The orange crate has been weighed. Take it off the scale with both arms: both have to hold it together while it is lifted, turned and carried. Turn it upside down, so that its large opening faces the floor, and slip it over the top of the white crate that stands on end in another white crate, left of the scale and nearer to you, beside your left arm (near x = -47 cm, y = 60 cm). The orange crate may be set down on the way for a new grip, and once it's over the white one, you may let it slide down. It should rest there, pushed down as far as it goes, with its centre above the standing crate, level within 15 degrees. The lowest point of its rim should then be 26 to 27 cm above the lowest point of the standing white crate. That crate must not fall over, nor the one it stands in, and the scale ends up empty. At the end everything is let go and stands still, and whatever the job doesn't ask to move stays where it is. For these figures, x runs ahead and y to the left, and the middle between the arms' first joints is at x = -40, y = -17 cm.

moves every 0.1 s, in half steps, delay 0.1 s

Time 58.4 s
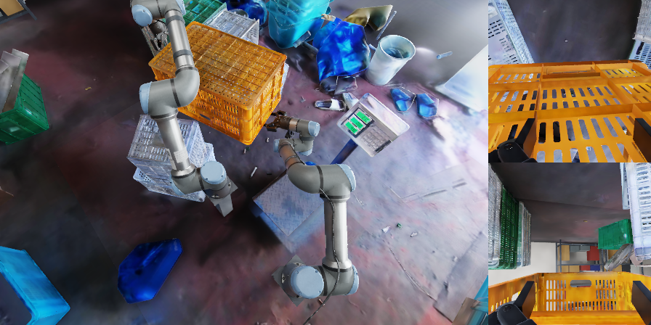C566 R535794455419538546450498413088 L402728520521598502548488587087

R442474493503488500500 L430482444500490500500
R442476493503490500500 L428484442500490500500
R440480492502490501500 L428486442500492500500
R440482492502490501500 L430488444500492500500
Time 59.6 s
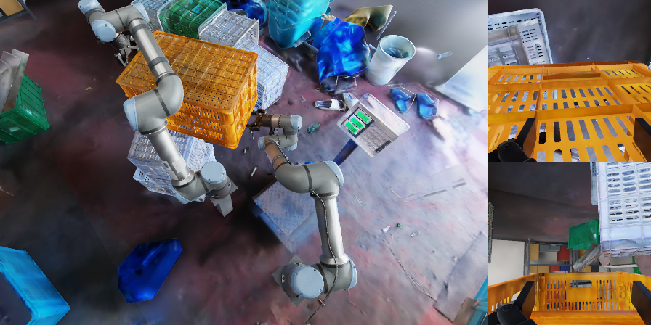C566 R505791450413538530467499406088 L363726489520598506532488594087

R434504484502490501500 L434506442500492500500
R434504484502490501500 L432508440498492499500
R434506484500490500500 L432512440500492497500
R433506482500490500500 L432512440500492497500
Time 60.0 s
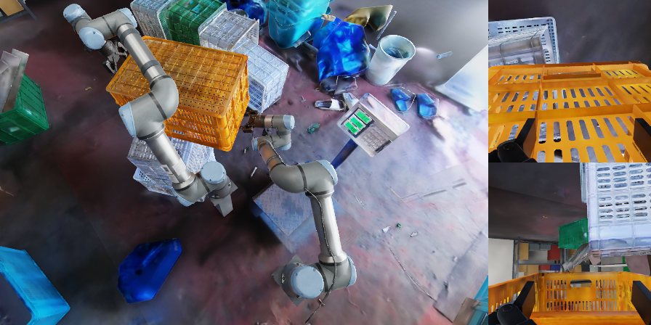C566 R494792447411538526472499404088 L351728479520598507527488596087

R432508480500490500500 L435512440501492498500
R433508479502492501500 L434514442500492500500
R431508478502492501500 L434514439500492500500
R433510476502492501500 L434516439498492499500
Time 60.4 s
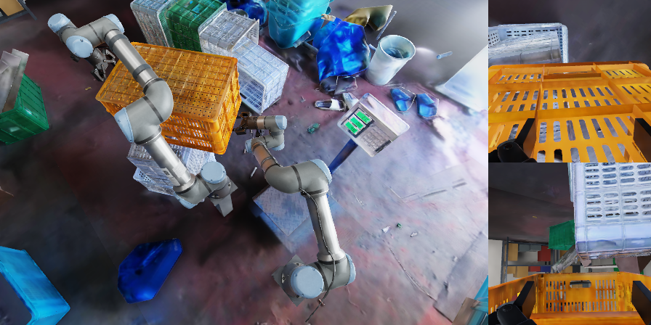C566 R483795444410538521477499403088 L338730468519598508522488597087

R433510476500492500500 L437512441500494497500
R434508474500492500500 L438514442500494497500
R438506475502494501500 L443512443500494500500
R441508475502494501500 L446514446
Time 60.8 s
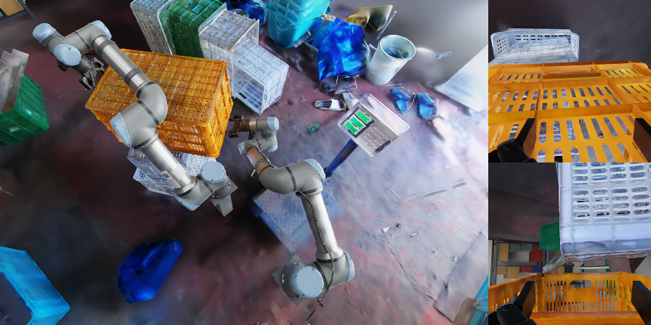C566 R473797440409538517481499402088 L327732458519598509518488598087

R444506475502494501500 L451512449500496500500
R447508474500494500500 L453512453
R451504475 L459510456500496497500
R453504476502496501500 L460510460
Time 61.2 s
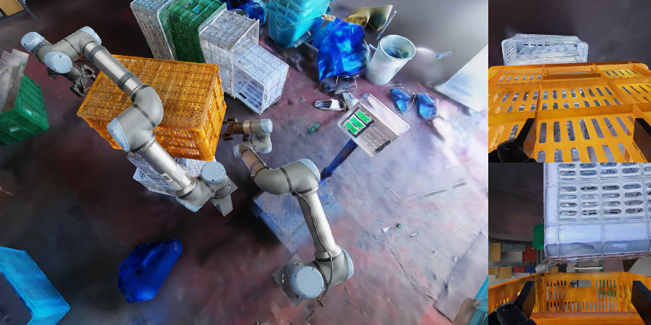C566 R464798436409538514484499401088 L317734449518598509516488598087

R458504476 L465510460500496497500
R460502477502496501500 L468508463
R464500478 L471506465500496500500
R466498482500496500500 L475506470
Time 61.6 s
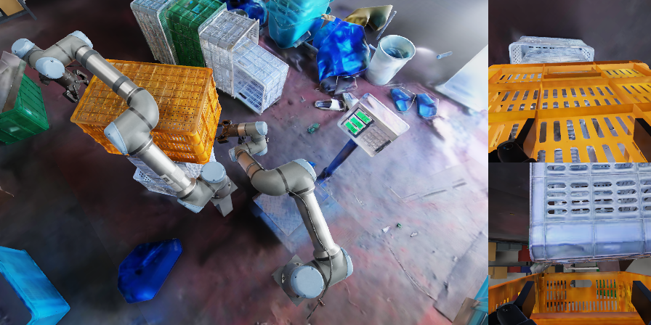C566 R458800432408537513486499401088 L311735443519598510513488598087

R471500482 L478506473
R474498485 L480506477
R478498486 L485504481
R480496487 L488506483500498497500
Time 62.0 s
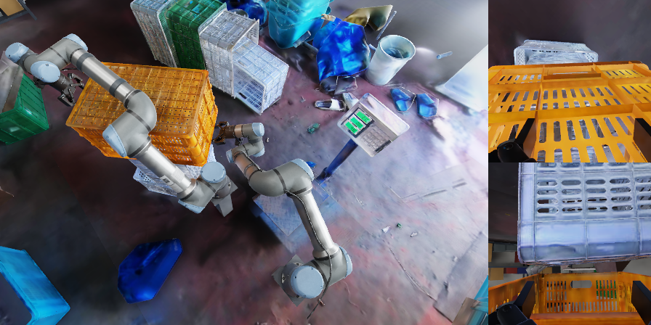C566 R454801429408538512487499401088 L307736439518598510513488598087

R483496489 L491504485
R486494492502498501500 L493504490
R491492495 L498502496
R492492497
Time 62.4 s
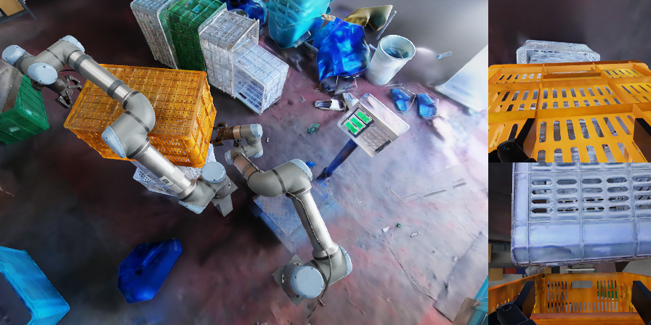C566 R452801428408538512487499401088 L305736437518598510512488599087

R494494498
R494494498
R494494498
R494494498
R494494498
R494494498
R495494496
R495494496
R494494498
R494494498
R494494498
R495494496
R494494498
R495500496 L502506497
R495504496 L502512497
R495514496 L504518495
R500500500 L500500500
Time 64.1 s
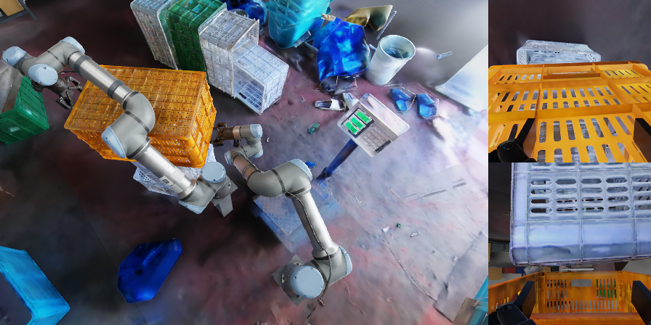C566 R452802428408538511487499401088 L305739437519598510511488599087

R500500500500500500500 L500500500
R503494500
R502496501 L504498498
R498490499 L503484500
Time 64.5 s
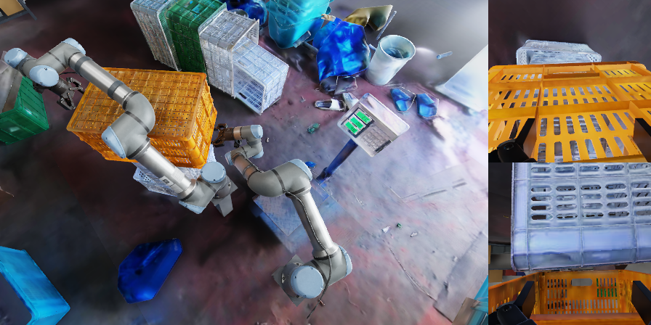C566 R453804428408538511487498401088 L305739437519598510512488599087

R498490499 L503488500
R498490499
R497490500
R497490500
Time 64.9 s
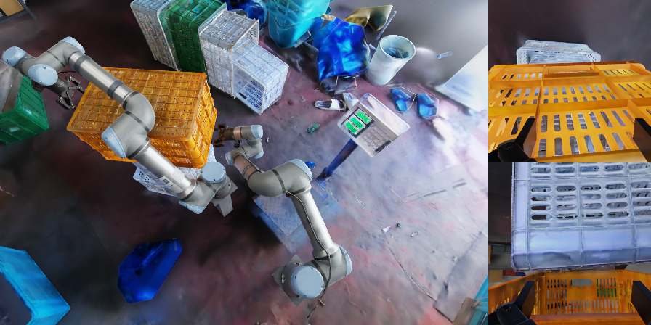C566 R453804428408538511487498401088 L305738437519598510512488599087

R497490500
R497490500
R496492499
R496492499 L503500500
R496494499 L501502498
R496496499 L501504498
R496500499 L504504498
R496504499 L504508498
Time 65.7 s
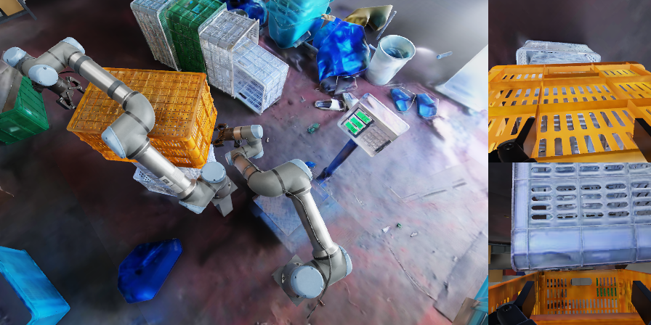C566 R453804428408538511487498401088 L304739437519598510512488599087

R494510498 L505510496
R494512498 L502514497
R494518498 L504520495
R494522498 L502524497
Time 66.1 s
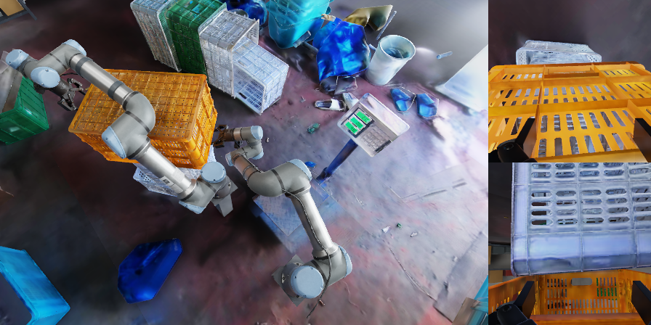C566 R453807428408538512487498401088 L304742437519598510512488599087

R494526498 L504528495
R494528498 L504528498
R494522498 L504522498
R494522498 L504522498
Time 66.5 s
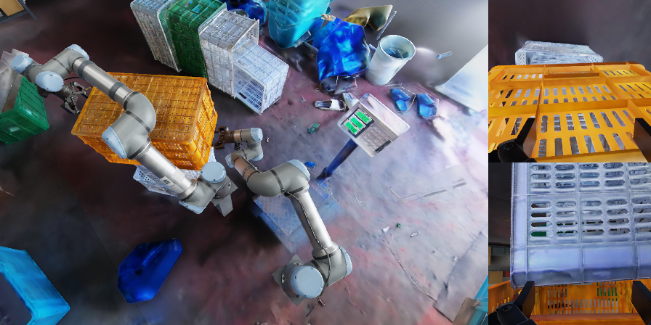C566 R453813428408538512487498401088 L305747437519598510511488599087

R494524498 L504524498
R494530498 L504530498
R494518498 L504520498
R493518500 L504520498
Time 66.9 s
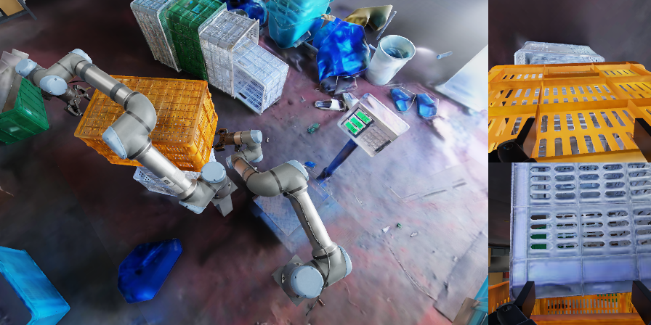C566 R453818428408538512487498401088 L305752437519598510511488599087

R493520500 L504522498
R493530500 L504530498
R494524498 L504526498
R494524498 L504526498
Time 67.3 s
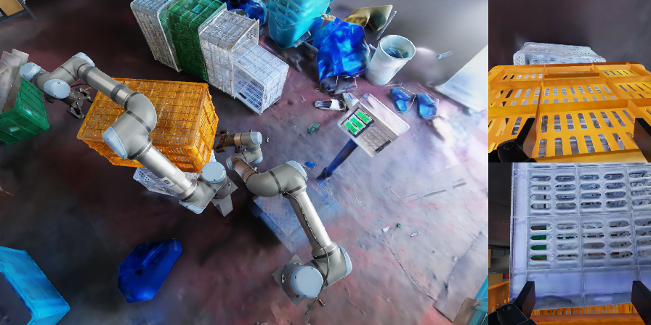C566 R453823428408538512487498401088 L305757437519598510511488599087

R494524498 L504526498
R494528498 L504530498
R494528498 L504530498
R494516498 L504518498
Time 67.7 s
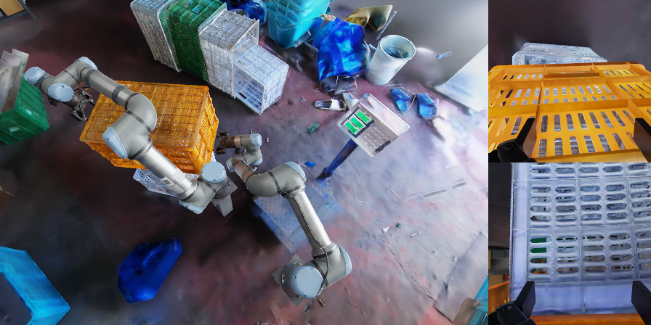C566 R453828428408538512487498401088 L305763436519598510511488599087

R493516500 L504518498
R493518500 L504520498
R494528498 L504530498
R494528498 L504532498
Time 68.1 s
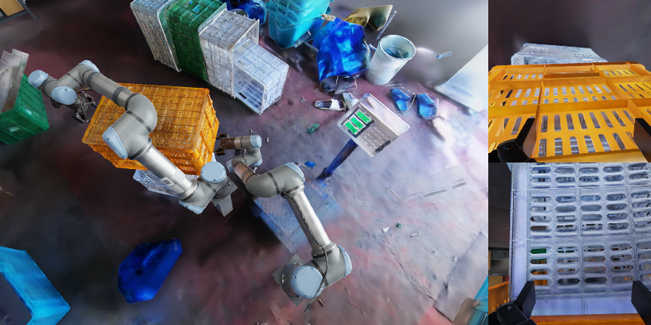C566 R453833428408538512487498401088 L305767436519598510511488599087

R494516498 L504520498
R494516498 L503520500
R494516498 L503522500
R494522498 L503528500
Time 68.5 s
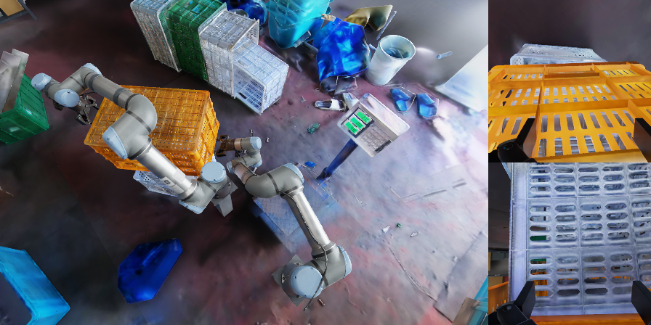C566 R453837428408538512487498401088 L305771436518598510512488599087

R496522499 L503528500
R496516499 L504524498
R496516499 L503522500
R496512499 L503520500
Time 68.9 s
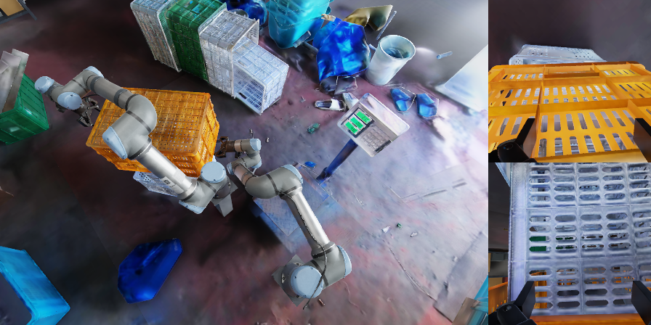C566 R453841428408538511487498401088 L305775436518598510512488599087

R496512499 L503520500
R496512499 L504520498
R496510499 L504518498
R496508499 L503516500
